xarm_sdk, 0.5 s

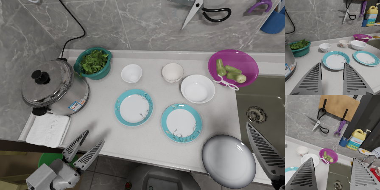R 455 -242 369, 92 -8 -37, 6 -93 35, 118. L 383 275 179, 87 -29 -40, -32 -95 -1, 70. Camera 357 1 694, 39 20 -90, 16 -98 -15
right.set_servo_cartesian([454.9, -241.7, 368.8, 136.6, -59.1, 43.0])
right.set_gripper_position(838)
left.set_servo_cartesian([383.0, 274.9, 179.4, -178.0, -66.5, -20.8])
left.set_gripper_position(496)

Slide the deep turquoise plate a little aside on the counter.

left.set_servo_cartesian([425.3, 284.9, 134.5, -178.8, -66.0, -34.5])
left.set_gripper_position(269)
